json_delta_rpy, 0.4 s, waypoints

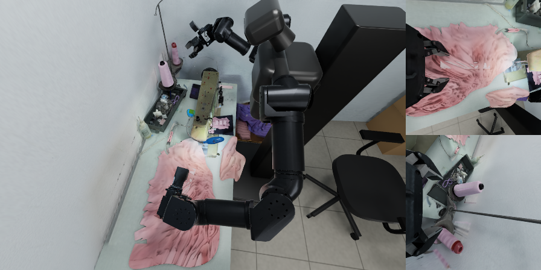R 462 -434 272, 76 31 -57, 37 -93 0, 107. L 331 471 139, -5 -30 -95, -99 17 -1, 59. Camera 207 638 955, 7 -53 -84, -99 -13 0

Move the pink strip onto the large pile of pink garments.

{"left": {"position": {"x": -1.9, "y": -0.2, "z": -1.0}, "rotation": {"roll": -0.1, "pitch": 0.3, "yaw": 0.0}, "grip": 0.56}}
